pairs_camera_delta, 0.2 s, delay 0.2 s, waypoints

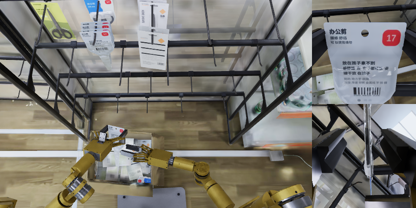R -146 220 1320, -94 -18 29, -33 35 -88, 43. L -183 118 1291, 33 -40 86, 94 18 -28, 83. Camera 1909, -1 -35 -94

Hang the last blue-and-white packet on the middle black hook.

R: position x=+0 y=+0 z=+0 rotation rx=-0.1 ry=-0.2 rz=+0.1 grip=+2 | L: position x=-24 y=-42 z=-63 rotation rx=+17.3 ry=-1.0 rz=-0.7 grip=-12
